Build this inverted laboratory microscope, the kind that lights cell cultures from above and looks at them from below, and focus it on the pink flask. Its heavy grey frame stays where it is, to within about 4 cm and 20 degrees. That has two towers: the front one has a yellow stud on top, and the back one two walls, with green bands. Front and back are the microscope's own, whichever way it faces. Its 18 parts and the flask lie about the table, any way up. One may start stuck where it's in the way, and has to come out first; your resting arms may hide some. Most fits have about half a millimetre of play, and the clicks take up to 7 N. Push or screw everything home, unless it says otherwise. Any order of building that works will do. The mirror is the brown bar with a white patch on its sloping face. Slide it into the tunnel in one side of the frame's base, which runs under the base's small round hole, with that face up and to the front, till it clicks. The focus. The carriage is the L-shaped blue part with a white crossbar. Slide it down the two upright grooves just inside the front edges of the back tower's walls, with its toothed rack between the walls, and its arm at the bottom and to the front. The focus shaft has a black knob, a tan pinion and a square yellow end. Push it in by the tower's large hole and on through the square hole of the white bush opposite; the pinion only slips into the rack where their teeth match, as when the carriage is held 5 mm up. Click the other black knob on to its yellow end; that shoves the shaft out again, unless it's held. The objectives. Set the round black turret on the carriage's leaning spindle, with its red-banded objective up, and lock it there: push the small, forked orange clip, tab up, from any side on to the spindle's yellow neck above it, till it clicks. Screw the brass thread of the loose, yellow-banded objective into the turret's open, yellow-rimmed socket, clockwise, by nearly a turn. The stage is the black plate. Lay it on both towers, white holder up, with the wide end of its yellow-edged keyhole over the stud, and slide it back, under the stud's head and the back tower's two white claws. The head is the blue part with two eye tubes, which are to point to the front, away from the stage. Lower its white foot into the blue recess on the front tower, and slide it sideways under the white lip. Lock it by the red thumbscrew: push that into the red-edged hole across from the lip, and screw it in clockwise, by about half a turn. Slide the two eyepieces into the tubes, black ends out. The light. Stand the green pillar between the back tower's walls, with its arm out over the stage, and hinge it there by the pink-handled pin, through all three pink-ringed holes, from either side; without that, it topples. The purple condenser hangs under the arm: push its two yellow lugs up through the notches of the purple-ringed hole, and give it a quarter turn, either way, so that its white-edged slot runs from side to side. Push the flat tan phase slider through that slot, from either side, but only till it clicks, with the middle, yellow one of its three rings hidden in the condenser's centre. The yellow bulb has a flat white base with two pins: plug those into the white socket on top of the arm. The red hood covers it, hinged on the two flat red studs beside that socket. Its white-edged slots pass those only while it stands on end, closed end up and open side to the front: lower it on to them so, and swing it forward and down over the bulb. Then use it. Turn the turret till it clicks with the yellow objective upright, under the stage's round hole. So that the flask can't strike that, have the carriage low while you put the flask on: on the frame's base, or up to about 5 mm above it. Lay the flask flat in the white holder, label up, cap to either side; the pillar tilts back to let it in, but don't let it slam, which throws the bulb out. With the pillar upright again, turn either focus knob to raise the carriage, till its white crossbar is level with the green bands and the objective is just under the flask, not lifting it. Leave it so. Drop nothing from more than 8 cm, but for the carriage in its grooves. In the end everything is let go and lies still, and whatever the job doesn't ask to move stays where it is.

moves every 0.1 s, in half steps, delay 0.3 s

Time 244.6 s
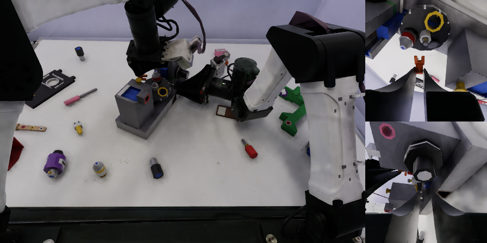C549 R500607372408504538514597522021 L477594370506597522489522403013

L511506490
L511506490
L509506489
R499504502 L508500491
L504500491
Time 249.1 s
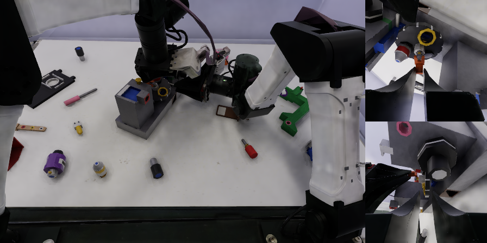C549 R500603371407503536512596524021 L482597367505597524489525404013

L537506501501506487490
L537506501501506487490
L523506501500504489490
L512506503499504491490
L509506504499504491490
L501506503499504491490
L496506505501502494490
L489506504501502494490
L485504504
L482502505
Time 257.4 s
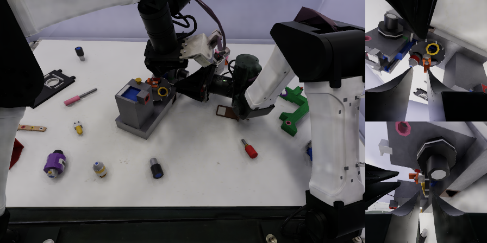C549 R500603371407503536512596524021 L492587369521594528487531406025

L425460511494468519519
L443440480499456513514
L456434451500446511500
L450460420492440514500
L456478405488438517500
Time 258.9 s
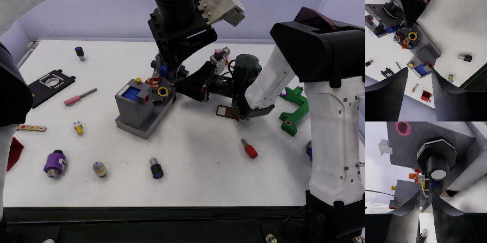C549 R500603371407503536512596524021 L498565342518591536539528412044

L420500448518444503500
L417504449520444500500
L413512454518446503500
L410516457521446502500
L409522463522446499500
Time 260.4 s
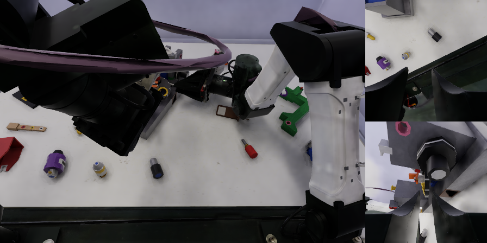C549 R500603371407503536512596524021 L478577302515585550587513452044

L405572518528454495500
L414566524529458493500
L417564530528460495500
L428546535527466503500
L436538538526470505500
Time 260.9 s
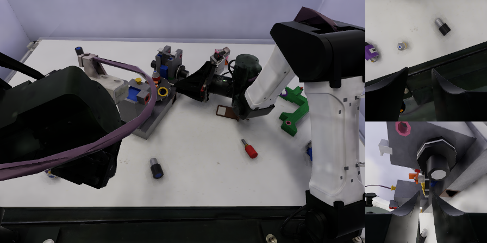C549 R500603371407503536512596524021 L469588296517581556595502468044

L440536539525472508500
L433542539525474513500
L431538538524476515500
L436528538523480517500
L438526538523480518500
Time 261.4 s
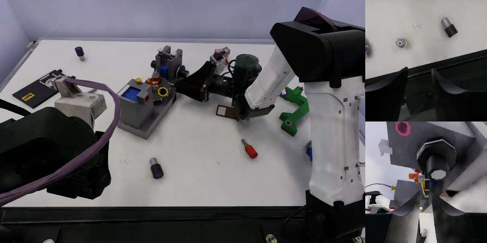C549 R500603371407503536512596524021 L465596295520578560597492479044

L439526541523480518500
L436532542522480520500
L434532541522480520500
L434528541524482521500
L435526544523480523500
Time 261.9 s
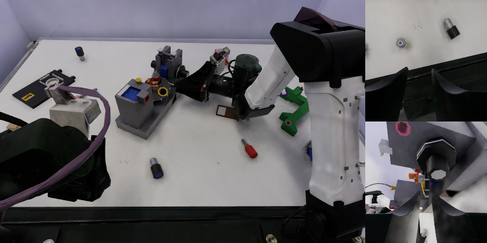C549 R500603371407503536512596524021 L464599296522576561597487481044

L435522544522480525500
L435520544521480527500
L434520541521482527500
L433520539521482527500
L431520538520484528500
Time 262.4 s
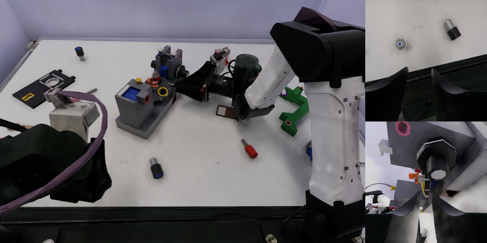C549 R500603371407503536512596524021 L464601296523575562597485482044

L431520538520484528500
L437516534519486528500
L451504527517488521500
L466496523515492515500
L477494518513494510500
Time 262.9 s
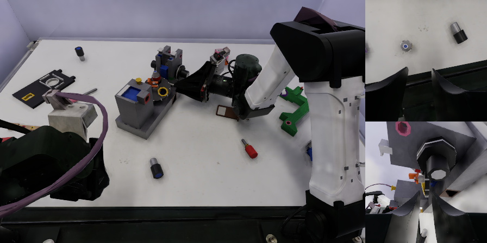C549 R500603371407503536512596524021 L461603298518575564598489485044

L486496513510496507500
L492496508505498504500
L498498504
hold
L504498500
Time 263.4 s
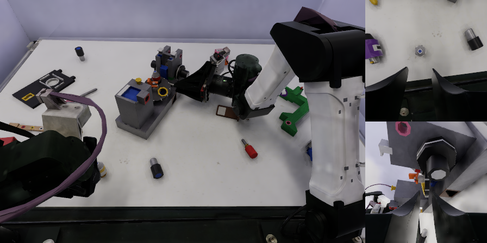C549 R500603371407503536512596524021 L456603301510572569599497488044

L504498500
L504498500
L505498498
L505498498
L505498498
L505498498
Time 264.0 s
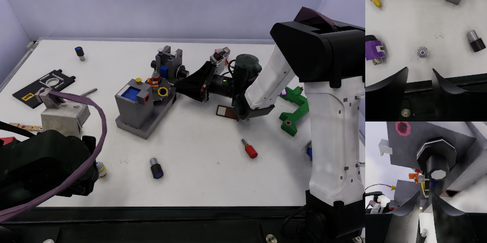C549 R500603371407503536512596524021 L455603302509571570599499489044

L505498498
L505498498
L505498498
L505498498
L507502503499498497500
L508506508
L508508512500496496500
L509510515
L509514515499496497500
L509518510
L505522509
L505522509500498500500
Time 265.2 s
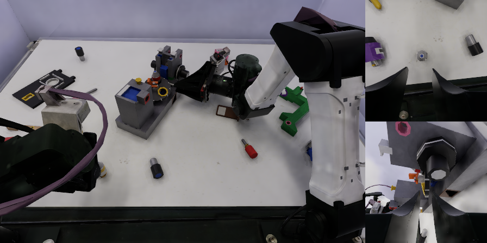C549 R500603371407503536512596524021 L456603304509571570600496492044

L502524512
L501524513
L501524513498498499500
L502520510
L502522510
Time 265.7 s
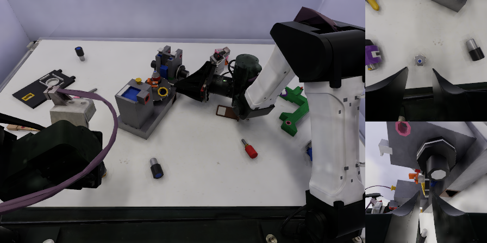C549 R500603371407503536512596524021 L457606306506571570600498493044

L502524510
L501526509
L501524507499500502500
L503522508
L502522510
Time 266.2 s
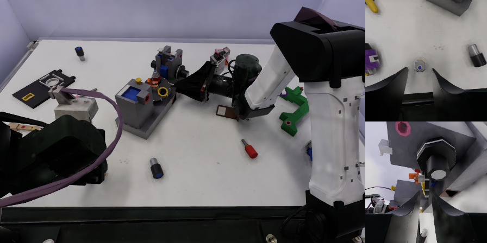C549 R500603371407503536512596524021 L457608308505571570600497495044

L499520508
L498516504
L500512500
L499512497
L497512497
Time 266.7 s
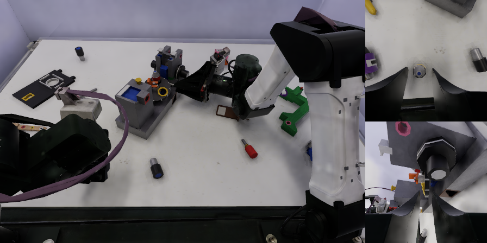C549 R500603371407503536512596524021 L457610310505571570600498496044

L497512497
L497510497
L498506499
hold
hold
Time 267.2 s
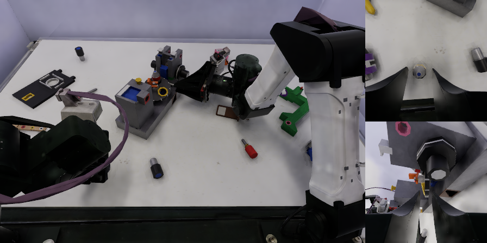C549 R500603371407503536512596524021 L457611310505571570600498495044

hold
L500500500500500500460
L500500500500500500460
L500500500500500500468
L500500500500500500476
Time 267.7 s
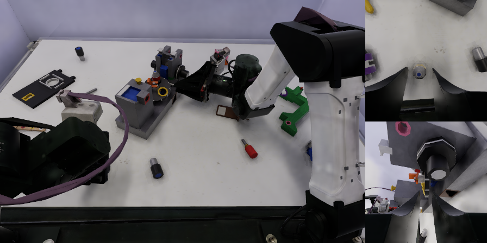C549 R500603371407503536512596524021 L457611310505572570600498495038

L500500500500500500476
L500500500500500500477
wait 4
R510480507508504497500 L500488500
R520460513516506494500 L500474500
R535438520523510488500 L498442504501496498490
R548416525530514485500 L499412508500494496490
R556416531531518483500 L508388521503486493490
R557436529526520481500 L513384530504478491490
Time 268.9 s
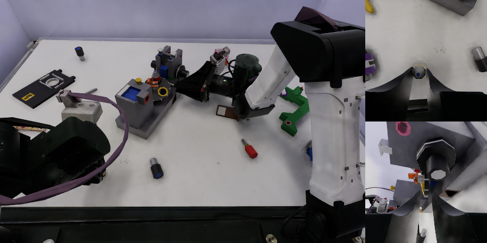C549 R501602372407504536514595527021 L456611309504572569600499495024

R554464527516522479500 L509396530502474494490
R549490528506524481500 L512406533503470499490
R546498529503524482500 L516408538504468500490
R543502532502524486500 L521404542508468501490
R536504527501522487500 L526404546511466500490
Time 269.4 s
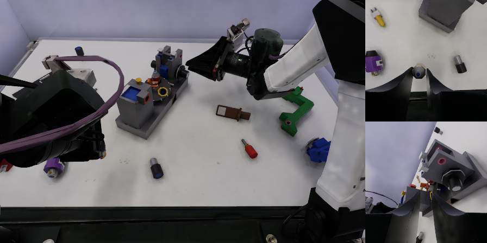C549 R509588378411503546525588541021 L460594314503572570600494503024

R531500524500520489500 L525406548514464502490
R525494522501516492500 L525410548514464502490
R520488515502512494500 L527414549518464503490
R515482511503508497500 L531418550519464502490
R510478507505506498500 L532418551521464502490
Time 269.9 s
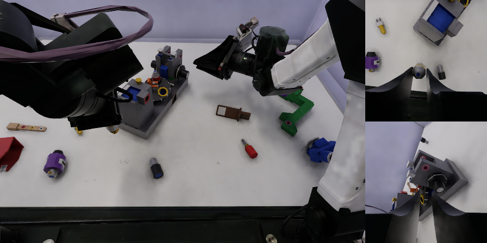C549 R515591384419511557537586536021 L470579323491571570598493520024

R509478504505504498500 L535426554523464503490
R507476503507502499500 L536430557526464505490
R507476503507502499500 L530440552525466507490
R506476502507502499500 L527450553527468507490
R506484502 L524458556529468508490
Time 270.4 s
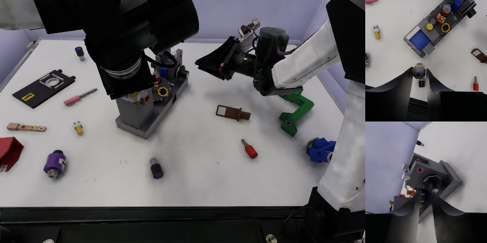C549 R516592385420512559539586534021 L481569333478566572592490537024

R502492501 L519468558529470508490
L513478556529472508490
R500506500 L499490554528474510490
R500506500 L489494556528474510490
R500504500 L484498558528476510490
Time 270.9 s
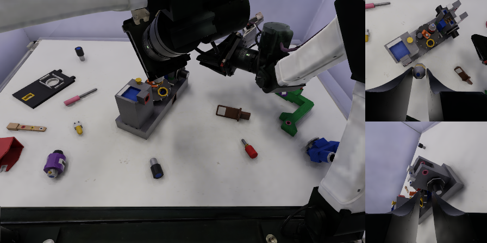C549 R517589385421510560539584537021 L491568344465559573585486551024

R500504500 L483502560527478509490
R500504500 L483508556527482509490
R500504500 L483510554525484508490
R500504500 L487514546524488506490
L492522544524490506490
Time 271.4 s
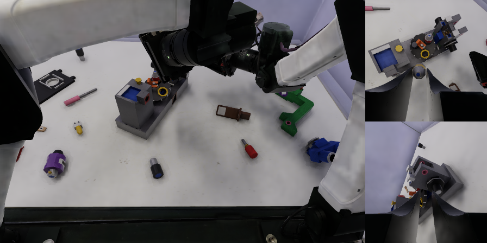C549 R517589385421510560539584537021 L492576354453551572578485561024

R500504500 L496532535519492506490
L497540527517496507490
L496532520514498508490
L496522515512498507490
L497508518513498506490
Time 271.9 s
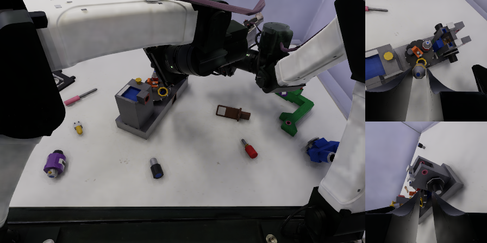C549 R517589385421510560539584537021 L491583360449547572574482564024

L495508517513498506490
L492506514512498507490
L489506510511500509490
L492502509511500509490
L490504509510500511490
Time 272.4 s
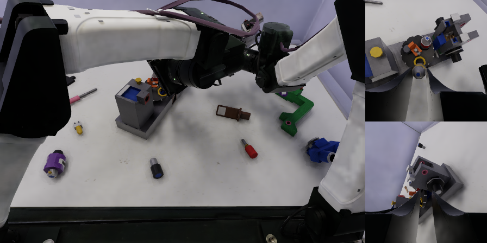C549 R517589385421510560539584537021 L492590361449547572574480565024

L490494509509500508490
L490494509509500510490
L488498508509500510490
L487492505508500512490
L487492505508500512490
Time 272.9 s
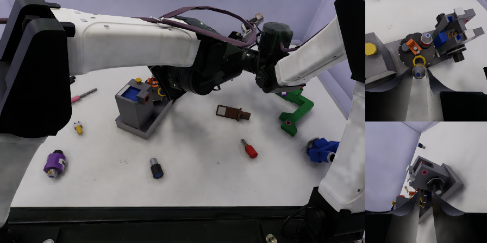C549 R517589385421510560539584537021 L492594362450547573573479565024

L487486505508500512490
L487486505508500512490
L485486504508500512490
L485486504507500514490
L485488504506500511490
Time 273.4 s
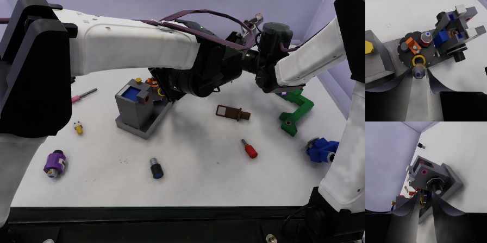C549 R517589385421511560539584537021 L492595362450547573573478565024

L490488502504500511490
L491492501501500507490
L494496499
hold
hold
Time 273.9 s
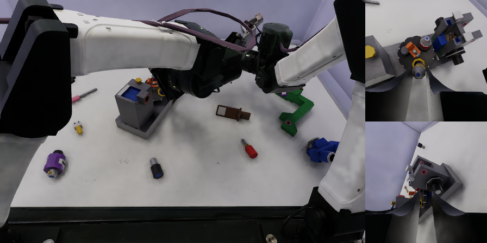C549 R517589385421511560539584537021 L491594363448542574574479564024

hold
hold
hold
hold
L504502502501498498490
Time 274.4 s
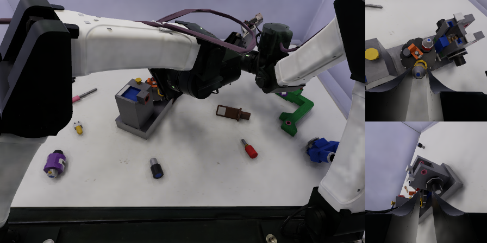C549 R517589385421511560539584537021 L490593363447541574574481564024

L504504502500496500490
L503504503
L503502503
L499500502
L501498503504498495490
L503500503505498493490
L503502503505498493490
L501504503504498495490
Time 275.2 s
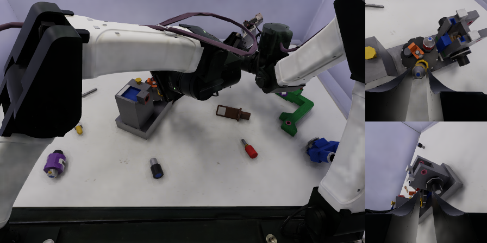C549 R517589385421511560539584537021 L490595363446541573574484565024

L501508503504498495490
L501508503504498495490
L501508503504498495490
L499508502
L499508502
L500506500
L500504500
L501504498
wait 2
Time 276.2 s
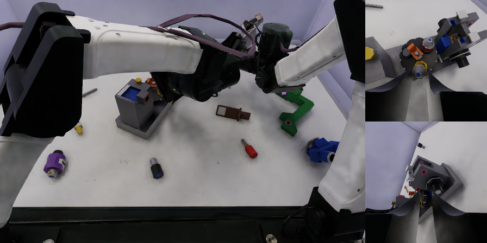C549 R517589385421511560539584537021 L490596364445540574574481565024

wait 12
L502502501
L500504504
L504502511492506503490
L508500517488512508490
L510500526477518512490
L514498534472524514490
L514496543468528513490
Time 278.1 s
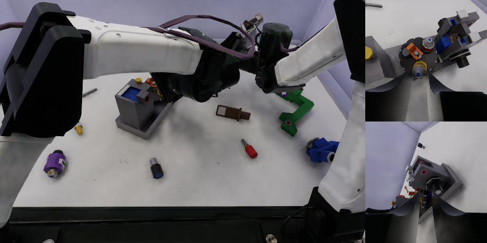C549 R517589385421511560539584537021 L490596364446540574574482564024

L514496549466532507490
L510496557468534499490
L507496560469534495490
L501498559473536493490
L495500552475538492490
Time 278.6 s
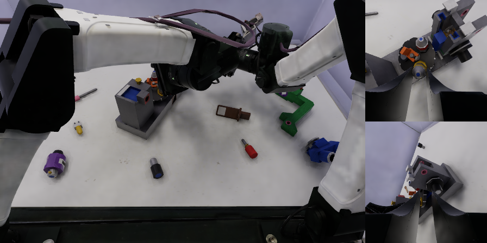C549 R517589385421511560539584537021 L491596366452549573584501554024

L494504539483530495490
L493504532485528496490
L491506527488526497490
L490506524487526494490
L491506520492522494490
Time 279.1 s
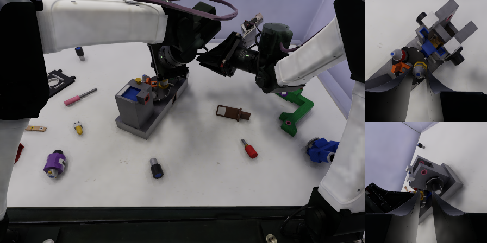C549 R517589385421511560539584537021 L490595374471564571593502537024

L489506521493528495490
L489508519494534493490
L493508517497542497490
L496508515497548501490
L499508513499550506490
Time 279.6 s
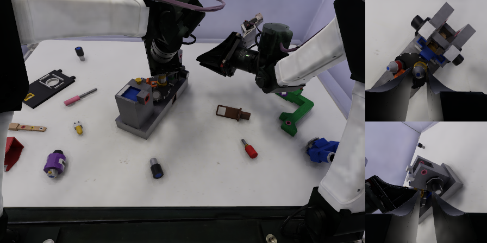C549 R517589385421511560539584537021 L489595376486570570597497523024

L502506510501552507490
L505506509501554507490
L503508508501554507490
L505506509503554508490
L506506507503554508490
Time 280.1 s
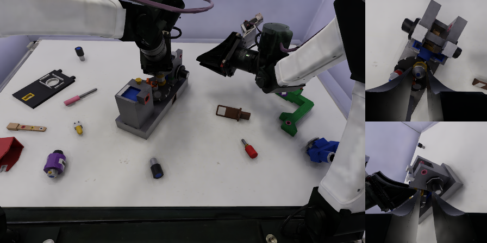C549 R517589385421511560539584537021 L489595377506571570600495497024

L506506507504554506490
L505506504504554506490
L505506504505552504490
L505506504505548504490
L505506504505540504490
